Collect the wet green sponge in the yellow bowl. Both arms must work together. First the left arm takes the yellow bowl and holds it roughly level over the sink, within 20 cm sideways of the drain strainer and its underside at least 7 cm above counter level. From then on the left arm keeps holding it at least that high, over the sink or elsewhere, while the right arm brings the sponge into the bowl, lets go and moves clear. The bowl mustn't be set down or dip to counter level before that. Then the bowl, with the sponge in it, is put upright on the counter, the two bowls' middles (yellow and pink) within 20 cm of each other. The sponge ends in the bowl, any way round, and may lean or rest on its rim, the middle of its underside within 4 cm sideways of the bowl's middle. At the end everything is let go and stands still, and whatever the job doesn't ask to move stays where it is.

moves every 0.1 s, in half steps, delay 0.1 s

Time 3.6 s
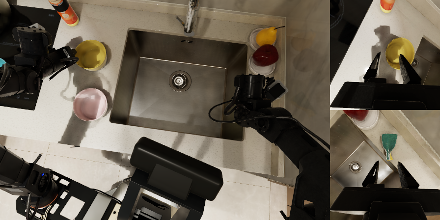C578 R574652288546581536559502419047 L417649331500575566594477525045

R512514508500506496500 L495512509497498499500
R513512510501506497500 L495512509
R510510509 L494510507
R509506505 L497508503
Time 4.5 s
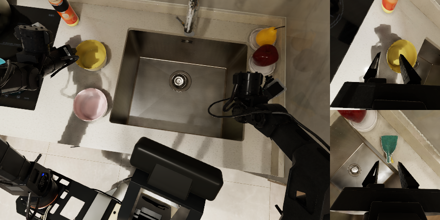C578 R575655289548580534557501418047 L416651333500576565594478527045

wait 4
L504530505
L507560510498498501500
L504558500494498501500
L505558496494500501500
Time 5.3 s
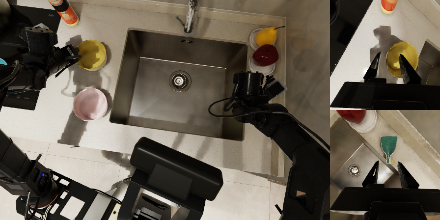C578 R576655289549580534557501418047 L417656335499575566594477527045

L506554504
L505536502497500499460
L502524495494500501460
L500508496498500501472
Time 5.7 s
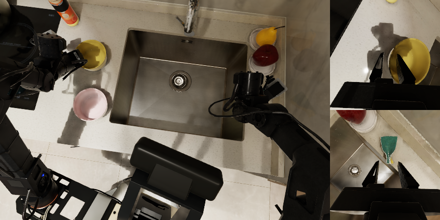C578 R576655289549580534557501418047 L417663335499576565593477528019

L501502497500500500492
hold
hold
hold
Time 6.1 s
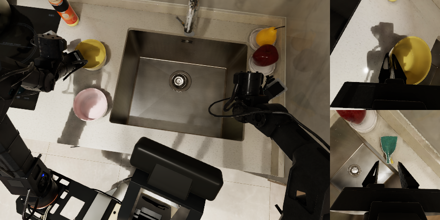C578 R576655289549580534557501418047 L417664335499576565593477528005

L515472494498506501497
L528442490498512501497
L558426484502524499497
L583414486507532497497
L594418482507536495497
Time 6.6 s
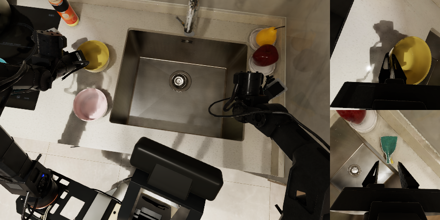C578 R576655289549580534557501418047 L427655331507579562597480516005

L595418479505536496497
L587424480506534498497
L580430483506530498497
L546454491505516496497
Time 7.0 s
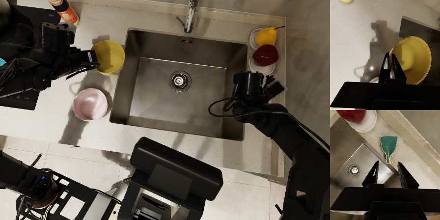C578 R576655289549580534557501418047 L444643326521578559597479492005

L519476498503506497497
L503492501
L500494504
L500496504
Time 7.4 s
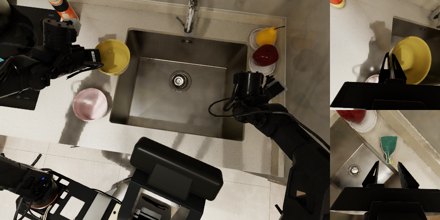C578 R576655289549580534557501418047 L446640326524578559597478490005

L499496503
hold
L515498500500508500497
L550502496498526501497
L597508489496550502497
L637512474494568501497
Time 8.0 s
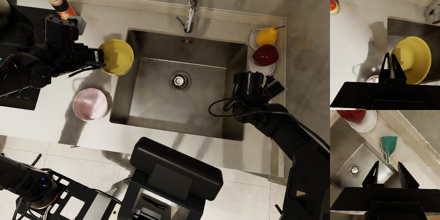C578 R576655289549580534557501418047 L452639325530577556595480477005

L658514457493578499497
L661510445497582497497
L646506436498574496497
L618504439498560496497
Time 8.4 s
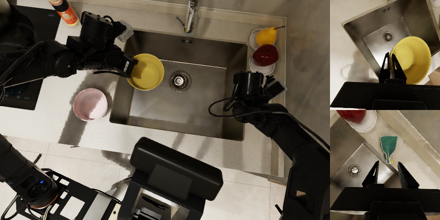C578 R576655289549580534557501418047 L481639317555577532569480431005

L576506455498538496497
L533508480497514499497
L509508492
L504504498
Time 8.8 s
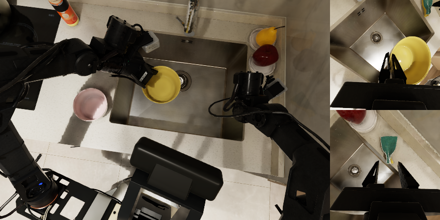C578 R576655289549580534557501418047 L494640310561577518552478417005

hold
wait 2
R510528504
R522556510499498498500
R519554503
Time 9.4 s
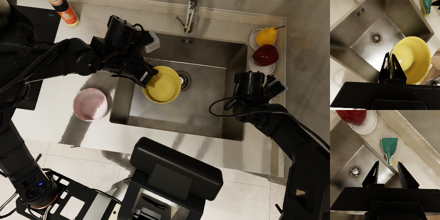C578 R578658291550579536557502418047 L494639310562577518551478417005

R515552500
R513552505496496502500
R512534503498498501460
R504520498498498501460
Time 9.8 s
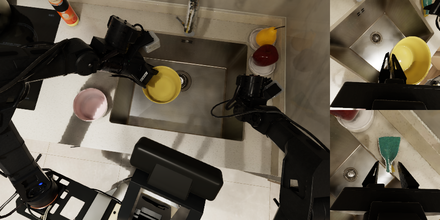C578 R581666292550580535557500418031 L494639310562577518551478417005

R497506499498498501470
R497504499499500503484
R497502499501500502485
R497502499500498500485
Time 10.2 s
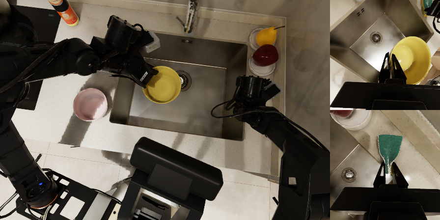C578 R581667292549580535557500418016 L494639310562577518551478417005

hold
R484468498498494501490
R469434498498488501490
R435416501503476501490
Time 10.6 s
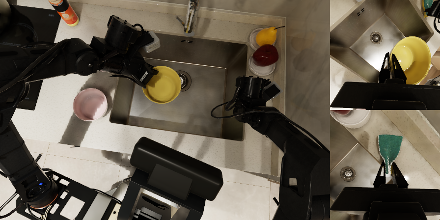C578 R580666291548581534560498420016 L494639310562577518551478417005

R410410503507466501490
R399416497504462500490
R400422495502462499490
R400424495503462501490
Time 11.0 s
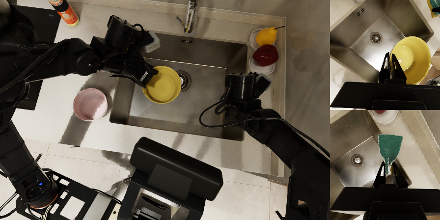C578 R562650291539580545577499436016 L494639310562577518551478417005

R400424495503462501490
R401420497503462501490
R399420497503462501490
R408426498504466500490
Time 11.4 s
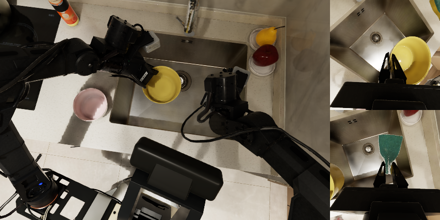C578 R540634289523581554593499463016 L494639310562577518551478417005

R415434499503468501490
R450464500501482502490
R479488502
hold
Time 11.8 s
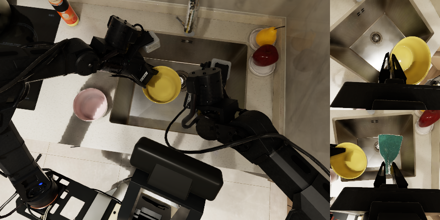C578 R529626289514580558597501476015 L494639310562577518551478417005

hold
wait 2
R486498502502488499490
R472500501502476499490
R461502499501468502490
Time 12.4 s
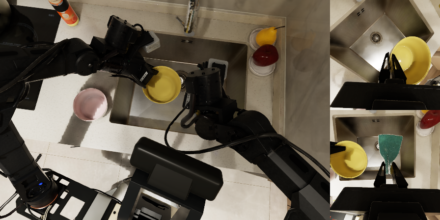C578 R527627289510580559599499485015 L494639310562577518551478417005

R456498499501464502490
R457498501503464501490
R455500502501464502490
R454500500501464502490
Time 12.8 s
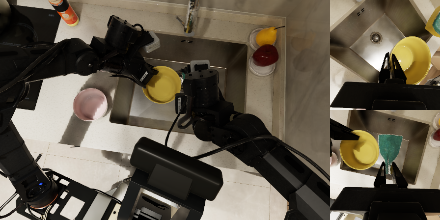C578 R519627289496580559600499508015 L494639310562577518551478417005

R454500500501464502490
R452502501501464502490
R453500502500464500490
R454502500500462500490
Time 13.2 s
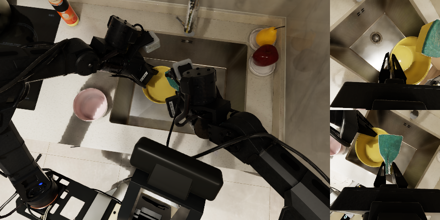C578 R509627289478580556593499537015 L494639310562577518551478417005

R452502501501464502490
R466512512501480502490
R475522524
R486540517
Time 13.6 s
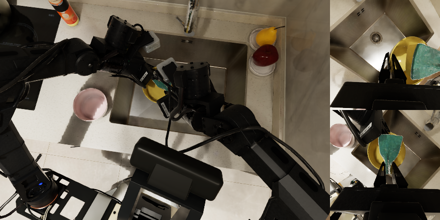C578 R502628291468579553586500552015 L494639310562577518551478417005

R494556507
R501548502
R502538499
R500520500499500498520 L502496499
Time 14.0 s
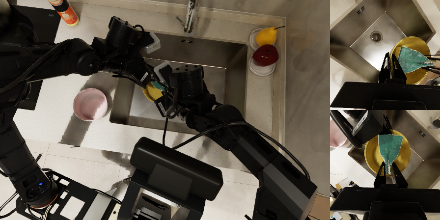C578 R501636292468579552585500552015 L494641310561578518552478417005

R501508502500500500520 L500496500
R499502503500500500514
hold
hold
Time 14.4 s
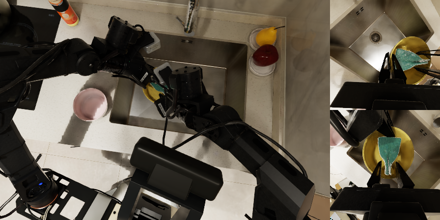C578 R501637292469580552585500552033 L494640310562577517551478417005

hold
hold
R512468482
R522436465
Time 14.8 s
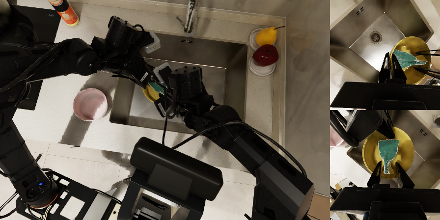C578 R502637291469580551585500552033 L494640310562577517551478417005

R537410443
R543402432
R548414423
R547422421
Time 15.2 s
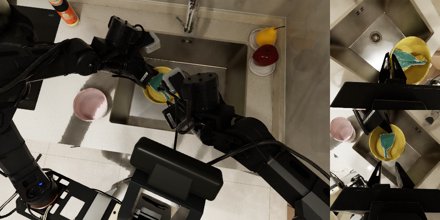C578 R508623281469580551585499552033 L494640310562577517551478417005

R531452450
R513478479
R502496495
R498502496
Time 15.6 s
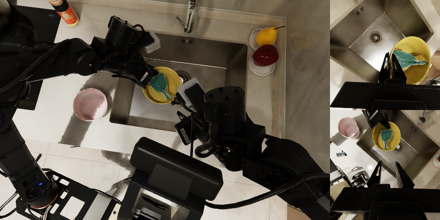C578 R513615274468579552585500552033 L494640310562577517551478417005

hold
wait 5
L495504504
L477518518499504503497
L451538538499506507497
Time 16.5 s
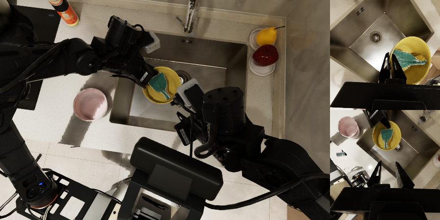C578 R513615273469579552585500552033 L493640310562577516549478416005

L422556557498502510497
L398568567493502509497
L376568572492500508497
L360562575493496505497
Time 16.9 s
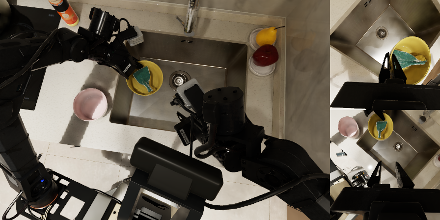C578 R513615273469579552585500552033 L478648320560579513546479413005

L350552566494494502497
L349542558497490499497
L355530547498488496497
L373518534500488496497
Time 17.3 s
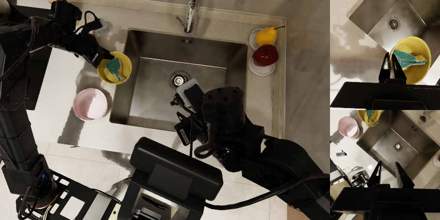C578 R513615273469579552585500552033 L447657333561578513547478414005

L397512524501488497497
L436508514501492497497
L472506505
L492504501
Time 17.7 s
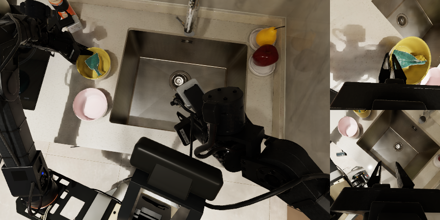C578 R513615273469579552585500552033 L433658336561577518551479417005

hold
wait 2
L502520499
L502540499
L501540497
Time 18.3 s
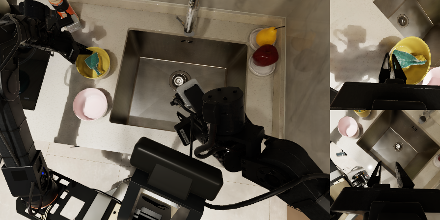C578 R513615273469579552585500552033 L433659337562576519551480416005

L499534494
L501518497497500499517
L502508499498500501517
L502504499498500501511
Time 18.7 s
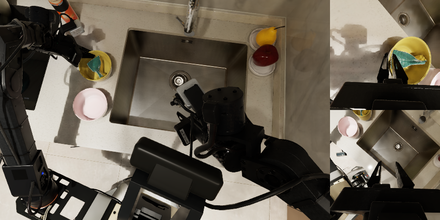C578 R513615273469579552585500552033 L433663337562576518551478417014

L501504497
L499504498
hold
L491478499
L480452500
L468428503
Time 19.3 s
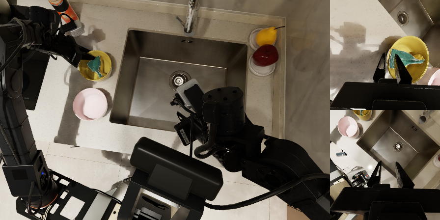C578 R513615273469579552585500552033 L432661335562577515550476417020

L461416501
L462416497
L465420495
L478450499
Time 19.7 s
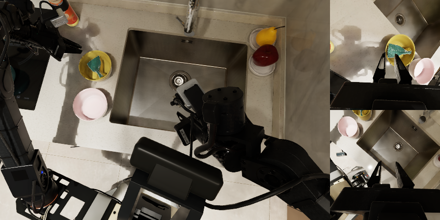C578 R513615273469579552585500552033 L426648334562577515550476417020

L490480502
L498494501
hold
hold
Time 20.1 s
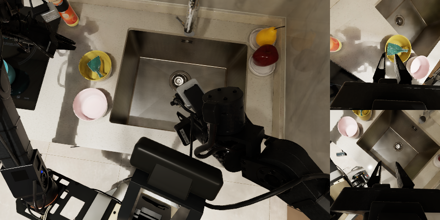C578 R513615273469579552585500552033 L425643334562577517550477417020

hold
hold
hold
hold
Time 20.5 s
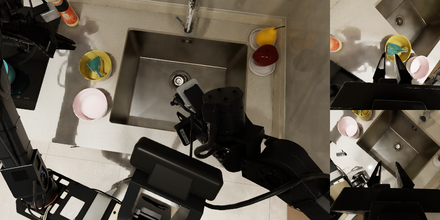C578 R513615273469579552585500552033 L425643334562577517551477417020

hold
hold
hold
hold
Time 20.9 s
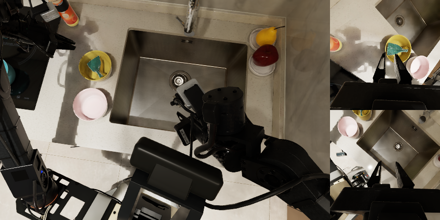C578 R513615273469579552585500552033 L425643334562577517551477417020

hold
hold
hold
hold
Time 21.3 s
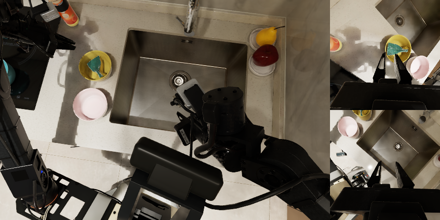C578 R513615273469579552585500552033 L425643334562577517551477417020

done
